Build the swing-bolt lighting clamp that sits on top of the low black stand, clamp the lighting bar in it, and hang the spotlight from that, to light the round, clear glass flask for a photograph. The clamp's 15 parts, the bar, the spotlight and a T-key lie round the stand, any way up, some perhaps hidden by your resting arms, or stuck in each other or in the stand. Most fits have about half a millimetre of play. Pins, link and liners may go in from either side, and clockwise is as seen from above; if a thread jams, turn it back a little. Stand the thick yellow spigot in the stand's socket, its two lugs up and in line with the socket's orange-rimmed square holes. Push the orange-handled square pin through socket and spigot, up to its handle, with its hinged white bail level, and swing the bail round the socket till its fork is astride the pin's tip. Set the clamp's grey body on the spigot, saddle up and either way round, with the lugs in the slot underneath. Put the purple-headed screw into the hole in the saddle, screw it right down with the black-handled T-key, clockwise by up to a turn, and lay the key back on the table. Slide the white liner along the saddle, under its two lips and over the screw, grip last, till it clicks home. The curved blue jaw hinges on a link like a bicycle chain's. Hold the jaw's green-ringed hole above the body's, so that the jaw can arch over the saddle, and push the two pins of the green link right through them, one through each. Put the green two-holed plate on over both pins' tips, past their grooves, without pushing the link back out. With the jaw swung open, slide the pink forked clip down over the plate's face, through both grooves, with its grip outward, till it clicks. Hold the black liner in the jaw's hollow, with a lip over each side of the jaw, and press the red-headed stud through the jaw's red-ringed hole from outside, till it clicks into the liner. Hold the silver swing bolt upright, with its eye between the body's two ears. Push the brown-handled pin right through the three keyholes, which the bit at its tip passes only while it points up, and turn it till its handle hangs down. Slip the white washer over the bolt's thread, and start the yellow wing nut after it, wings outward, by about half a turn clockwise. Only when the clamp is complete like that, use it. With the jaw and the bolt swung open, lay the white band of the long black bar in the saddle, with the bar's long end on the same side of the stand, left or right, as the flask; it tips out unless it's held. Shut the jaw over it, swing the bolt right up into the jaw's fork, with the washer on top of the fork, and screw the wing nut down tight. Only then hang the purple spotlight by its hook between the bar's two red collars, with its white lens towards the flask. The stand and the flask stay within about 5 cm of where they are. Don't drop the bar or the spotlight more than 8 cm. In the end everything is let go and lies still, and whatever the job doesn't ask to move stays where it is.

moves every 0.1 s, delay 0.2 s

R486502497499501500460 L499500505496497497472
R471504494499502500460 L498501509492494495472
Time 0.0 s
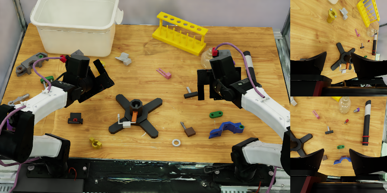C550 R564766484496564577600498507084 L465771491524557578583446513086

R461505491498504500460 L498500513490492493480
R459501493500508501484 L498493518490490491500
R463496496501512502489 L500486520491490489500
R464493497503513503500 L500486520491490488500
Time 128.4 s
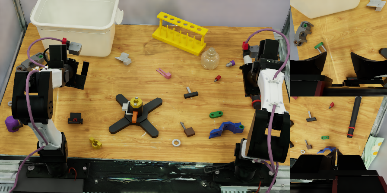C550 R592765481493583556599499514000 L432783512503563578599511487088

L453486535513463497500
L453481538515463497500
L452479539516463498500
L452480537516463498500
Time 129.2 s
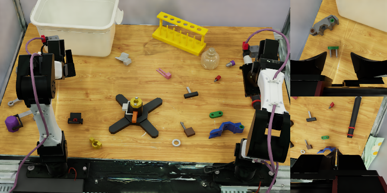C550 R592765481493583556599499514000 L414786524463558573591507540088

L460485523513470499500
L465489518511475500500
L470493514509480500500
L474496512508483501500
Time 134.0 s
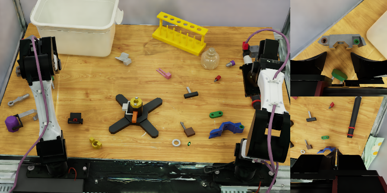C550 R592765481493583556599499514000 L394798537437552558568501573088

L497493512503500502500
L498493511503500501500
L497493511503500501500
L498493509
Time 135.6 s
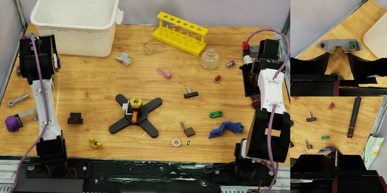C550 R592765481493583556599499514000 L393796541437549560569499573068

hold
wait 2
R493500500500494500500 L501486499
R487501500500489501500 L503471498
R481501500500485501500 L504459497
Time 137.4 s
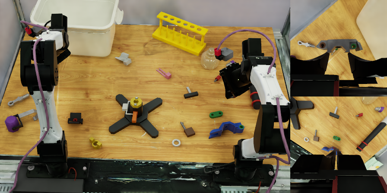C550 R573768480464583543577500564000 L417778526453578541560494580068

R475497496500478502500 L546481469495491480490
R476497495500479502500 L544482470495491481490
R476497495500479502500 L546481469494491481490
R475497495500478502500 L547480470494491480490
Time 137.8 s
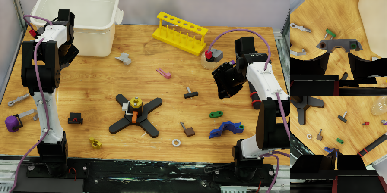C550 R566768480456582536564500577000 L429775520464587533553490584068

R476497495500479502500 L545481471494491481490
R476497495500479503500 L546481469494491480490
R476497494499478503500 L547481467493491480490
R476497493499479503500 L545481469493491481490
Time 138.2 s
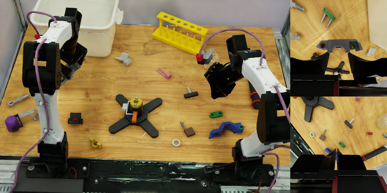C550 R560769480451582528549500587000 L440772514476594525546488588068

R475497493499478503500 L546480469493491480490
R475497492499478503500 L547481468492491480490
R477496492499479503500 L545482469492491481490
R476496492499479503500 L547481468492491480490
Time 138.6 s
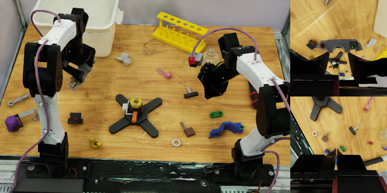C550 R554769480446582518532500595000 L451769507490598517539488591068

R476497491498478503500 L548481467492491479490
R477497491498479503500 L545481468492491480490
R477498490498479503500 L546483466491492480490
R477498489498479503500 L547487463489492480490
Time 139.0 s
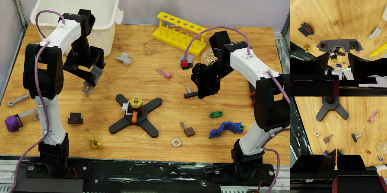C550 R548769480443582508514500599000 L463765502505599512532487594068

R478497489498480503500 L545490463488492481490
R477497490497479503500 L545492461486492480490
R477497489497478502500 L546490462486491479490
R478497489497479502500 L544491464487491480490
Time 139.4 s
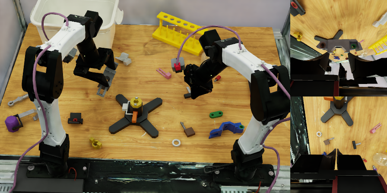C550 R542770480443582499496499600000 L475762495519598507525488596068

R478497487496479502500 L546490465488492479490
R480497487496479503500 L547490467488492478490
R481497487496480503500 L545491469488492478490
R487497486496485503500 L534492476490493483490
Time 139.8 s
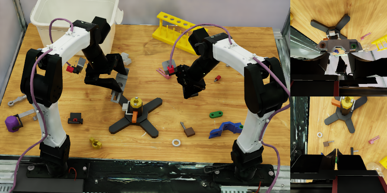C550 R535770480444582488477499597000 L486761488533594501518493598068

R486497485495485502500 L524500482492495487490
R485496486495485502500 L517506487494496490490
R483496488495484502500 L514512487494497491490
R486497486495485502500 L512511487495498492490
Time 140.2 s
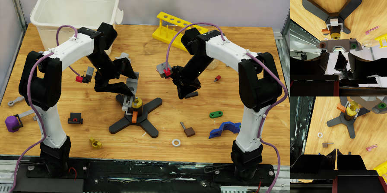C550 R531771480446582481464498593000 L493762484542591498513496599068

R489497485495487502500 L511503488496498493490
R490496485495488502500 L511498489496499493490
R489495486494488502500 L510495488496500494490
R489496487494488502500 L508495487496500494490
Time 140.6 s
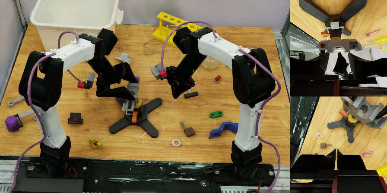C550 R527771479448582475453497588000 L494766484544590498511496599068

R490496486494488501500 L507496486495500495490
R492497485494489501500 L507496486495500495490
R495496485494492501500 L506496487495500495490
R498496486494495501500 L504497491497500497490
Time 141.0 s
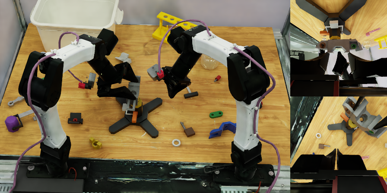C550 R524771480451582470444497583000 L495766483546589498511497599068

R500496486494497501500 L502498496
R499495487494497501500
R499495487494498501500
R499495487494498501500
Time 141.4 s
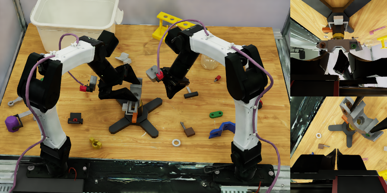C550 R523771479452582469442497581000 L496765481549587495510499599068

R499496488494498501500
R500498491496499500500
R500499495
R500500498
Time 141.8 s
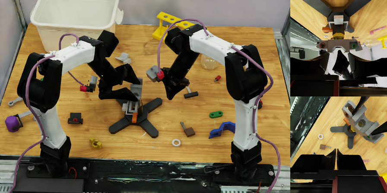C550 R523770476452580464441500580000 L496765481549587495510499599068

hold
hold
hold
hold
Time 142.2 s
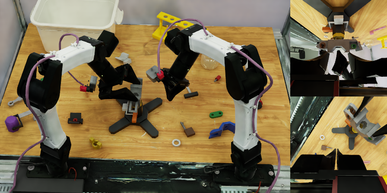C550 R523770476452580463440501580000 L496765481549587495510499599068

L499502500
L500503500500501500490
L501504500
L501505500
L501505500
L501505500
L501504501
L501504500
L501504500
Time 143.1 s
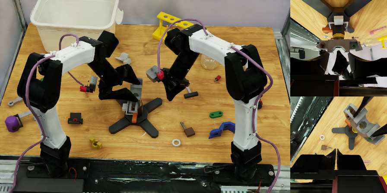C550 R523770476452580463440501580000 L496765481549587496510499599068

L501504500
L501503500
L501502500
hold
hold
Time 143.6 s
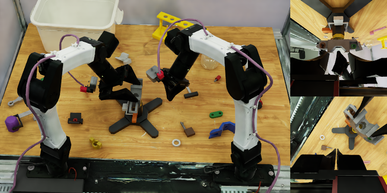C550 R523770476452580463440501580000 L496766481549587495511500599068

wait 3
L500498500
L500499500
L500500500
hold
L500501500
L500503500
L500504500
L500506500
L501507500
L501505500
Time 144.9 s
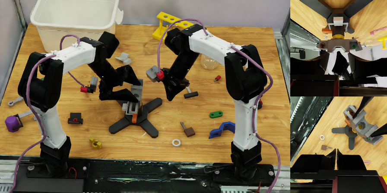C550 R523770476452580463441501580000 L496767481549587495511499599068

L501503500
hold
hold
hold
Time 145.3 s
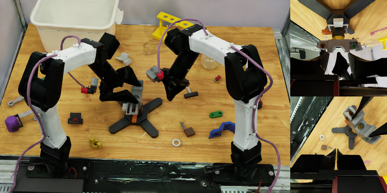C550 R523770476452580463441501580000 L496768481549587495511499599068

L500501500500500500514
L500501500500500500512
L500501500500500500511
L499502499
L498502499
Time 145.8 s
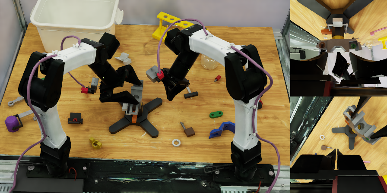C550 R523770476452580464441501580000 L497768482549587496511498599079

L498501499
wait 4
R507497506498507496538 L496493500
R513495513496514492538 L494485500
R518495519495520489532 L492473501
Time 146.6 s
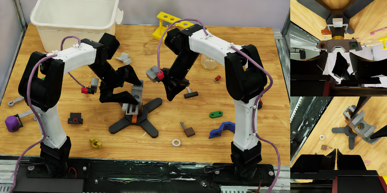C550 R523770476452580464441501581006 L496768481549587495512499599079

R522497520494524486500 L490461504
R526500518492526485500 L492465506
R526501516492527484500 L494474503
R526501516492527485500 L496484500
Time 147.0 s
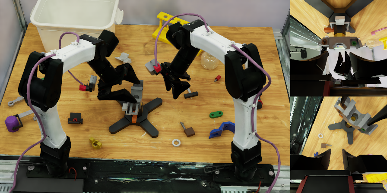C550 R526769483454584471457508590038 L495762482548587494512500599079

R527501516492527485500 L497487501
R527501517493528486500 L498486504503499498500
R526501517493528486500 L499486505504499498500
R526502516493528486500 L499487505504499498500
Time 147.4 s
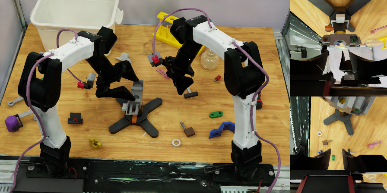C550 R532769488458588477482517597038 L494762480547588492513502599079

R525501517494528487500 L500490504503499498500
R525502517494529487500 L500495502
R526502517494529487500
R525502518495529488500
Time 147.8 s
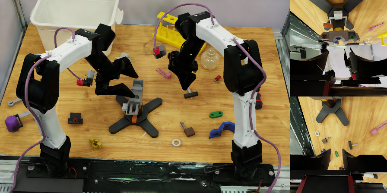C550 R538770494463591483509522597038 L494758482549587495512499599079

R525502518495529488500
R526502517496529489500
R525501517496529489500
R525502517497530489500
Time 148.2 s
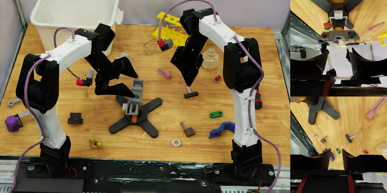C550 R543771500469594489537523590038 L494758481549587495512499599079

R525502518497530490500
R525503518497530490500
R525503519498530490500
R525503519499530490500
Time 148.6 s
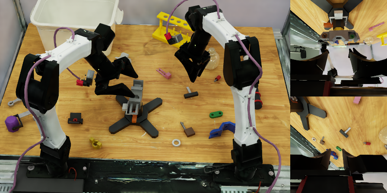C550 R549772505475597494561521576038 L494758481549587495512499599079

R525503518499530491500
R525502519500530491500
R525502522500530491500
R525503522501530491500
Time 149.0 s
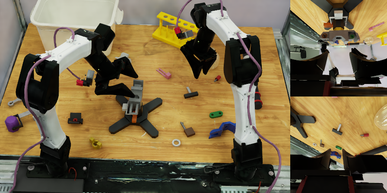C550 R556773511483599499583515554038 L494758481549587495512499599079

R525504521501530492500
R525504518501531492500
R525503520502531492500
R525503522503531492500
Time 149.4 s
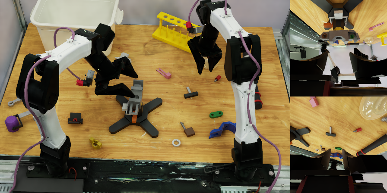C550 R560775516489599502594510533038 L494758481549587495512499599079

R525503523503531492500
R525504523504531492500
R526504523504531492500
R526504521504531493500
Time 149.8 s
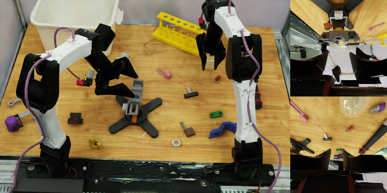C550 R565776522496600506600504506038 L494758481549587495512500599079

R527503523505531493500
R527504522505531493500
R527504523506531492500
R527504522506530492500
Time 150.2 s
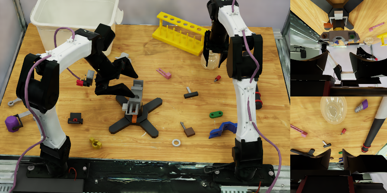C550 R571777527502600508598499479038 L494758481549587495512500599079

R527504522506530492500
R526504521507529493500
R527504520506528493500
R526504518506527493500
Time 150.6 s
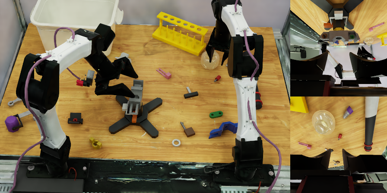C550 R576779533511599511587496451038 L494758481549587495512500599079

R526503520507526493500
R526504517506525493500
R526503516507524493500
R526504516507523493500
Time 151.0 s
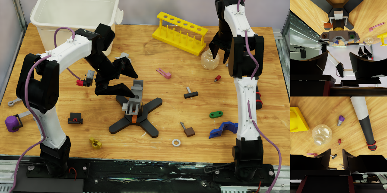C550 R579781537516598512576496435038 L494758481549587495512500599079

R526504516507523493500
R526505518507524493500
R526506520508524493500
R523504515506519493500
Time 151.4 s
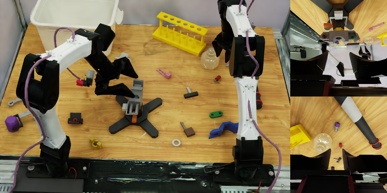C550 R583783541521597512562497421038 L494758481549587495512499599079

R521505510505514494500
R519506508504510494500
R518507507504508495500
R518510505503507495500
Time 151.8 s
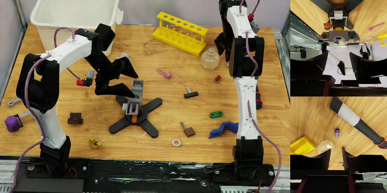C550 R586784544525596513550499413038 L494758481549587495512499599079

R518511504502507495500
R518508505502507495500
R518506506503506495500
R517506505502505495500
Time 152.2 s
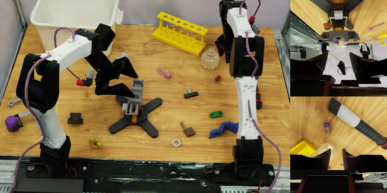C550 R587787545526596513546500411038 L494758481549587495512499599079

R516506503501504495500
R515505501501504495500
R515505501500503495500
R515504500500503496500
